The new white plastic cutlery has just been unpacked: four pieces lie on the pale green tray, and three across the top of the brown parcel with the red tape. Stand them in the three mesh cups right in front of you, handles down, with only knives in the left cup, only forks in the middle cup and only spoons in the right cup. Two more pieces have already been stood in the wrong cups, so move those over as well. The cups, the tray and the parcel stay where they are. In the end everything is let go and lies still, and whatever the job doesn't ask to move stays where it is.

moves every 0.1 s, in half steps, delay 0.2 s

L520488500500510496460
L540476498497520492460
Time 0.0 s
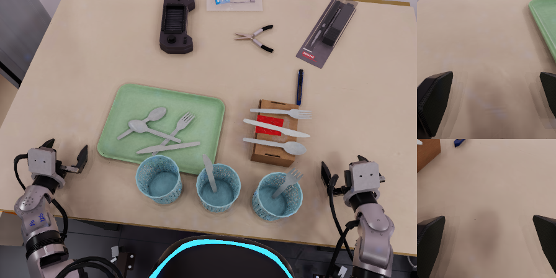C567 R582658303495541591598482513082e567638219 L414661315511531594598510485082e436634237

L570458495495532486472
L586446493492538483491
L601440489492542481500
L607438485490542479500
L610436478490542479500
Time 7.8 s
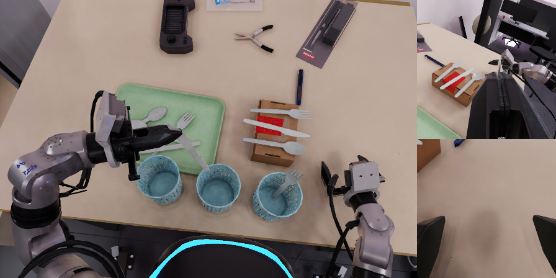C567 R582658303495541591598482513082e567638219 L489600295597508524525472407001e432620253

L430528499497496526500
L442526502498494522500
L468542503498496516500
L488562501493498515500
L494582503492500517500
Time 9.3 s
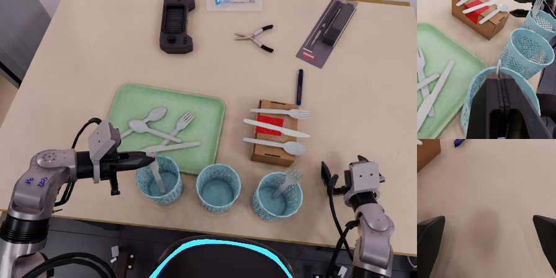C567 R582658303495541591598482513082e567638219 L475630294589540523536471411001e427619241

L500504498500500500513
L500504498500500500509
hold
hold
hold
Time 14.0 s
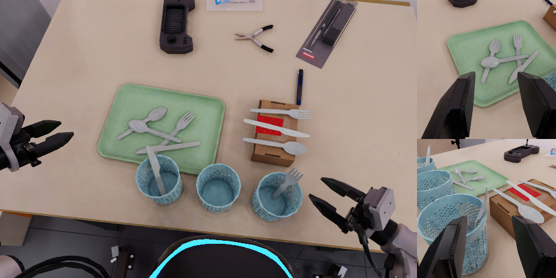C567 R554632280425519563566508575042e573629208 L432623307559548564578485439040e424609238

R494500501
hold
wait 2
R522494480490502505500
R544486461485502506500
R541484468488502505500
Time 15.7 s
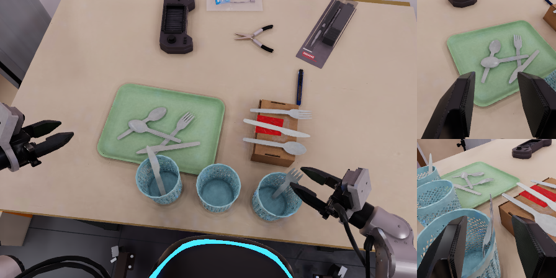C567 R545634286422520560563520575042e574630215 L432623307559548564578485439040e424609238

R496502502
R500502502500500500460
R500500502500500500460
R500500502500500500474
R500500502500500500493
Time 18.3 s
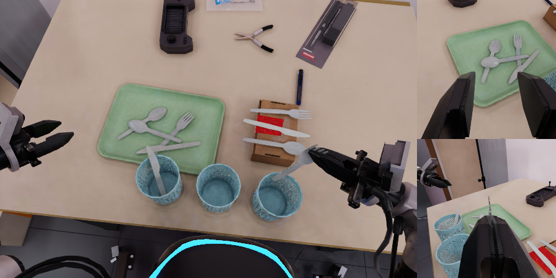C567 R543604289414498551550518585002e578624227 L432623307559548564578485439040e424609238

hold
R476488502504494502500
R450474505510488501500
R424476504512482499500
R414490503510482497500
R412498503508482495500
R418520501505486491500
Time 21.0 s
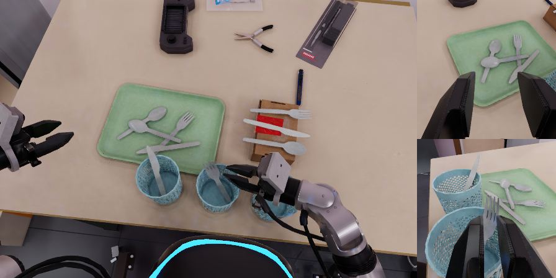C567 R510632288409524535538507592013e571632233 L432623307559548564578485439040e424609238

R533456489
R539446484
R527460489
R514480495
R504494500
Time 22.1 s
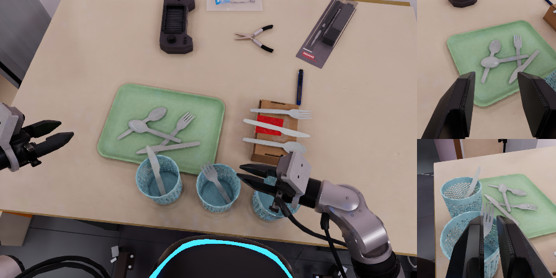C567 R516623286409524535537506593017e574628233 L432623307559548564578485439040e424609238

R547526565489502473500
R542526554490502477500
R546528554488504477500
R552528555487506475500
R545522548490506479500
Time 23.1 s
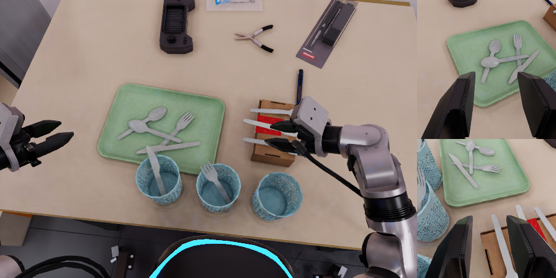C567 R533629308423556532541504591032e574613250 L432623307559548564578485439040e424609238

R557526546489508471500
R552532537489506473500
R537528526492504479500
R526530517494504483500
R513528513497502488500
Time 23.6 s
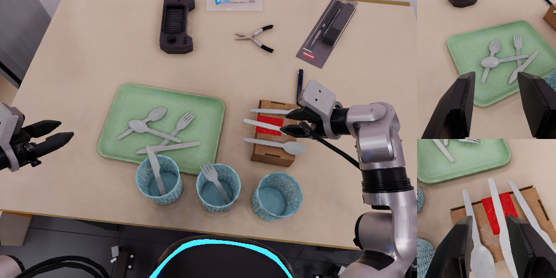C567 R543634315435570530545504589032e569608257 L432623307559548564578485439040e424609238

R507526511499500490500
R507518511501500492500
R505514512501500492500
R505512512501500494500
R503512512501500494500
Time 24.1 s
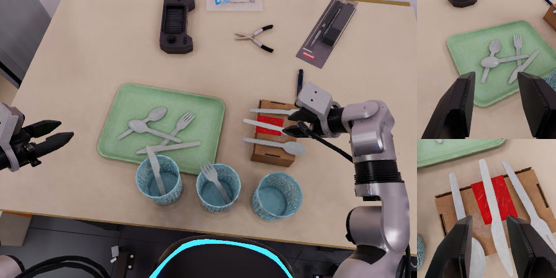C567 R545640317440575528546504589032e567608259 L432623307559548564578485439040e424609238

R503512510501500494500e491488509
R503508508501498494500e493488507
R502504504
R500500504
R498496504
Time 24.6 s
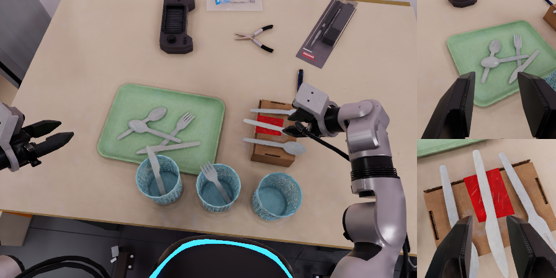C567 R546643319443578527546503589032e565607261 L432623307559548564578485439040e424609238

R496494504
R496494504
R498496502
hold
hold
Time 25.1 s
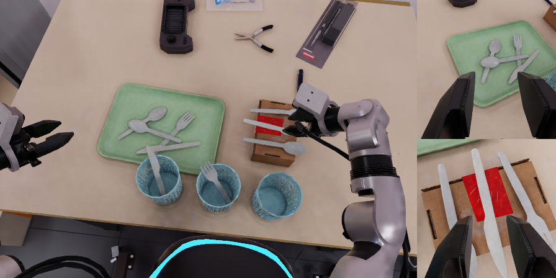C567 R546643319443578528546502589032e565607261 L432623307559548564578485439040e424609238

R492520505
R486544505
R486554505
R494550503
R500534504
R502524500
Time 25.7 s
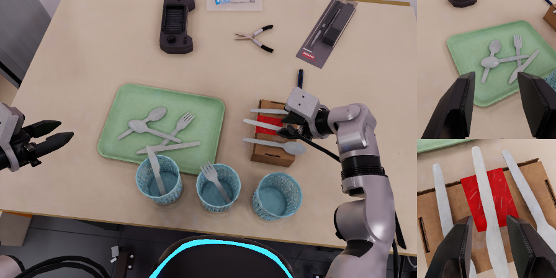C567 R543649320442577528545502589032e563610262 L432623307559548564578485439040e424609238

R506514499
R506510497
R504510498
R504508498
R504508498498502498468
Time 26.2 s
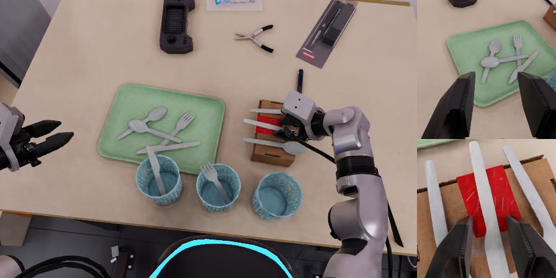C567 R543652321442577528545501589032e561611262 L432623307559548564578485439040e424609238

R504508498496502498468
R501508494496500498482
R501508494496500498490
R501508494498500498490
R504508496498500498490
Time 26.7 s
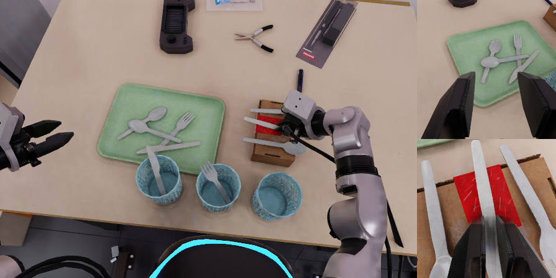C567 R543652321443577529546501589011e561611263 L432623307559548564578485439040e424609238

R506488495
R509470493
R509450493
R508430499
R500444504
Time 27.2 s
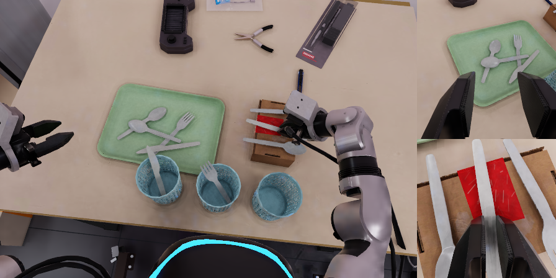C567 R545651319444579527547503588011e562610262 L432623307559548564578485439040e424609238

R496466504
R495482507
R495484507
R495484507
R495484507
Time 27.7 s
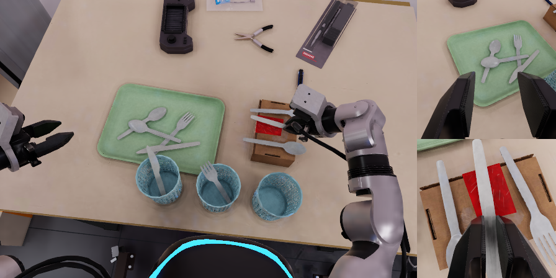C567 R546645319445579526546503589011e564607261 L432623307559548564578485439040e424609238

R497486506
R499490506
R500494504
hold
hold
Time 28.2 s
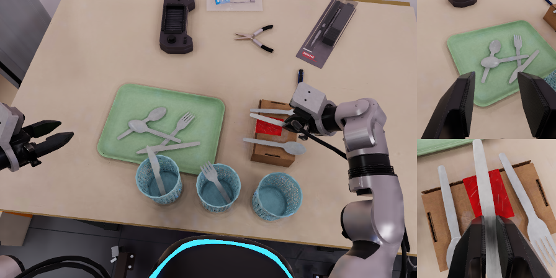C567 R546643319444578527546502589011e564607261 L432623307559548564578485439040e424609238

hold
R484492500504492496490
R470486501507484491490
R450476499512472483490
R441476498516466478490
R437474494518464476490
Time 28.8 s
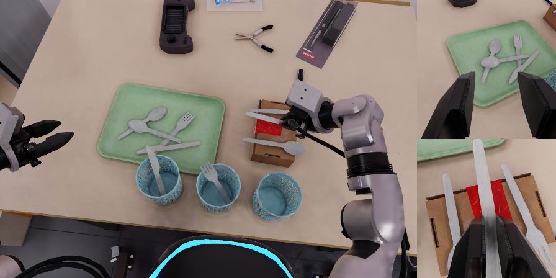C567 R542641320443578527540498591011e564606262 L432623307559548564578485439040e424609238

R437474492518464476490
R439474490518464476490
R438474488520464476490
R438474484520464476490
R440474482520464476490
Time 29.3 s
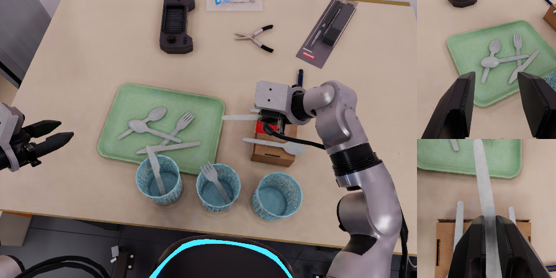C567 R528634319449583523512480597011e561603264 L432623307559548564578485439040e424609238

R440474480520466476490
R444474480522466476490
R443474478522466476490e481466508
R443474478522466476490e477462506
R445476474520466476491
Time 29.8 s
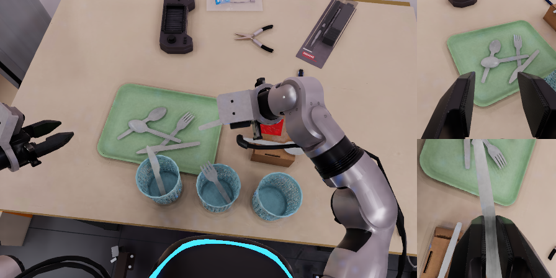C567 R514626315457587524481465592011e557598266 L432623307559548564578485439040e424609238

R445480472518466476491
R447480469520466476491
R449480471522466476491
R455482471522468476491
R455484471521468474491
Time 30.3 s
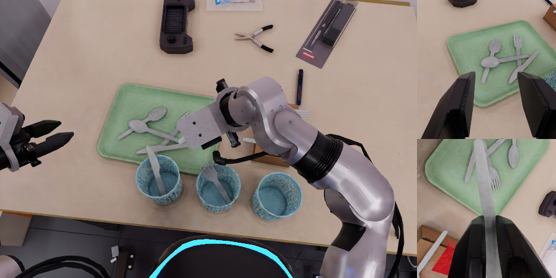C567 R501620309465590527451458576011e551590268 L432623307559548564578485439040e424609238

R457490472521470474491
R457496472521470474491e463464496
R463506474521472472491e465466494
R467518471519472470491
R469534473515472468491
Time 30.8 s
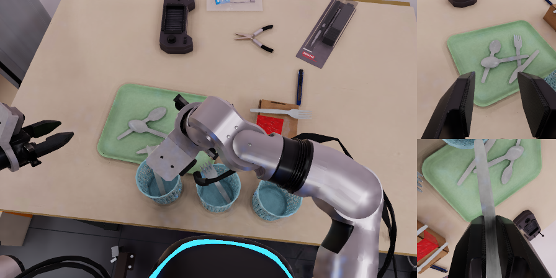C567 R491616302475590535425459553011e543584268 L432623307559548564578485439040e424609238

R474536479517474468491
R476544482517474466491
R480546484519476466491
R480554484519476466491e449496493
R483556488519476466491e447498489
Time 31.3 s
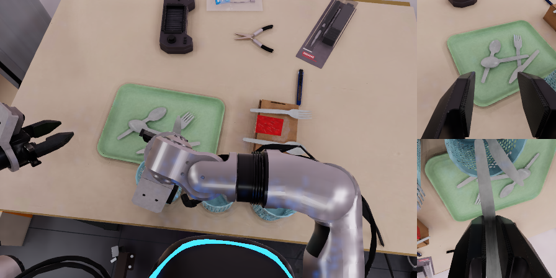C567 R483623294488591540407475529011e534581267 L432623307559548564578485439040e424609238

R485558492517478470491
R487564491515478470491
R488554497518480476491
R488550497516482478491
R495528507513492489491
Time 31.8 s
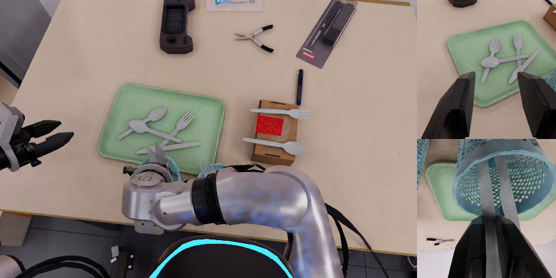C567 R478636288501587549400497506011e523582266 L432623307559548564578485439040e424609238

R497510510508498495491
R501498514504504502514
R499500510502502502513
R499500508502502502510
R499500508
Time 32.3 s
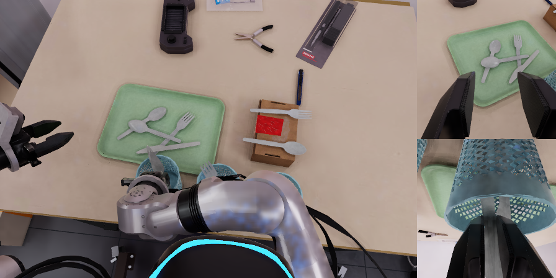C567 R477641288504584554400505499017e518584265 L432623307559548564578485439040e424609238

R501500506
hold
hold
R500484496
R499468492
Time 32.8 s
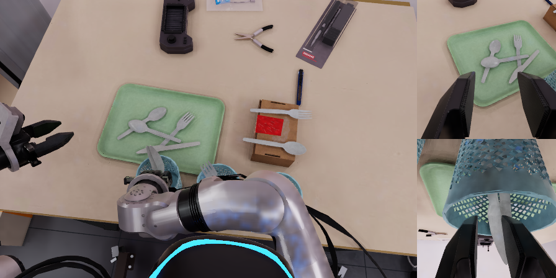C567 R477641289504584554400505500022e518584265 L432623307559548564578485439040e424609238

R498448482
R498438476
R498458480e502462484
R498482484e499476488
R501500492
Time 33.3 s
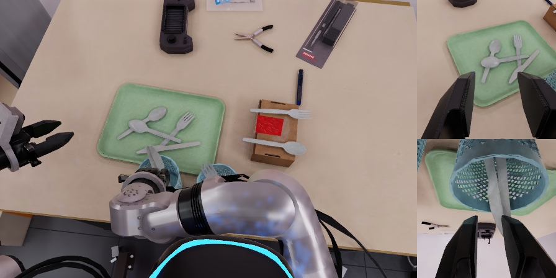C567 R477632287504583556400504501022e519580263 L432623307559548564578485439040e424609238

R504504498
hold
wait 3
R509498505496506502506
R515494512493512507506
R529492523487522513500
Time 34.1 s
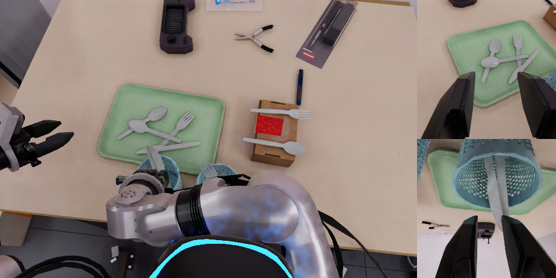C567 R477631286504584555400504501024e520577262 L432623307559548564578485439040e424609238

R537490530484528518500
R542490532482530522500
R542490534480532522500
R544490532480532524500e547496505
R543490530482532524500e547496503
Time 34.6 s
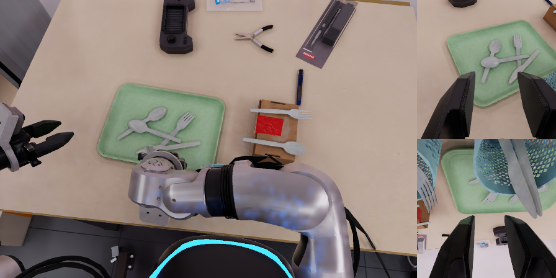C567 R486629293504589545402494520028e528577265 L432623307559548564578485439040e424609238

R549492527482534522500
R547498523480534522500
R547498523480534522500
R546496521482534522500
R546498519482532522500
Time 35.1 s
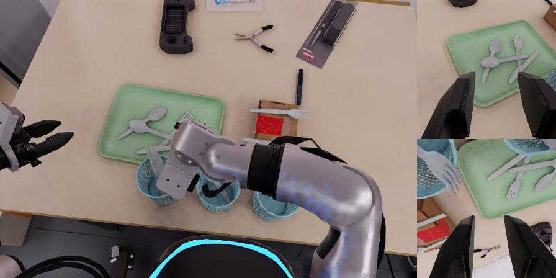C567 R498628300499595532414483547028e540578266 L432623307559548564578485439040e424609238

R548500517482534524500
R548500515482534524500
R546498513482534524500
R543500512482532522500
R547500511482534522500
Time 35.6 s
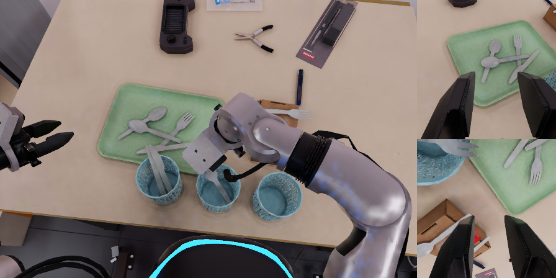C567 R510629304491598520433479572028e550582266 L432623307559548564578485439040e424609238

R545500509484532524500
R547500509484534524500
R545500509484534524500
R545498509484534524500
R547498507484534524500
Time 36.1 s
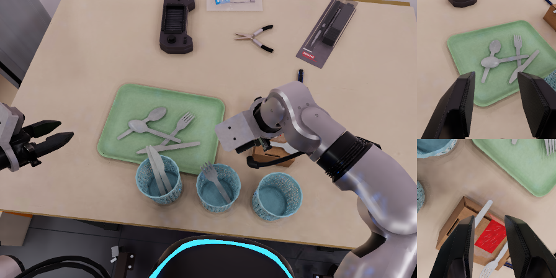C567 R523631306480597511460482590028e559585263 L432623307559548564578485439040e424609238

R545500505484534524500
R543504506486534524500
R541506506486534524500
R541510506487534526500
R535512504488530523500
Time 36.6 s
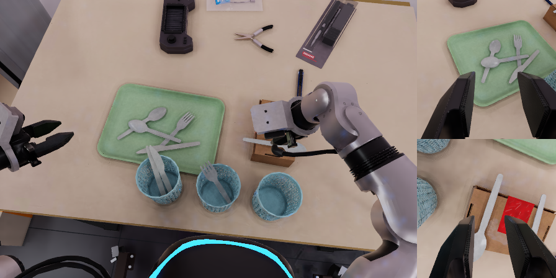C567 R536634307467594506490490599028e564589260 L432623307559548564578485439040e424609238

R521506504494522517500
R509506505495514513500
R502512504495512513500
R503514506497510510500
R496510504499506510500
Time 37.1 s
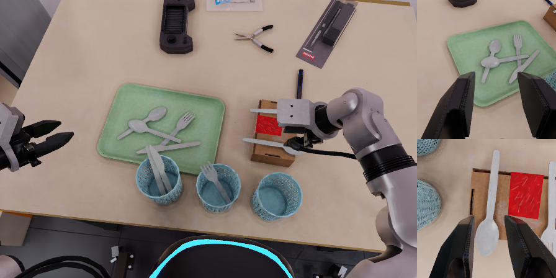C567 R544638308458591506511498599028e567593259 L432623307559548564578485439040e424609238

R497506506499506508500
R496508504499506508500
R496508504499506508500
R496508504499506508500
R494500505501504506500
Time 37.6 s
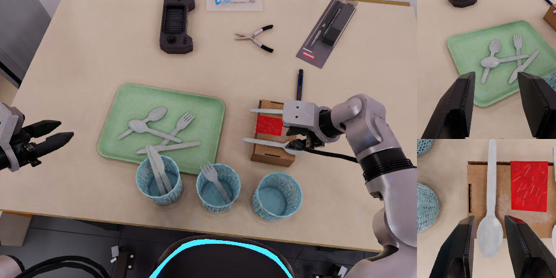C567 R545642308455589507518502598028e568595259 L432623307559548564578485439040e424609238

R490496505
R490494503
R490494503
R490494503
R490494501
R492496501
R494496501
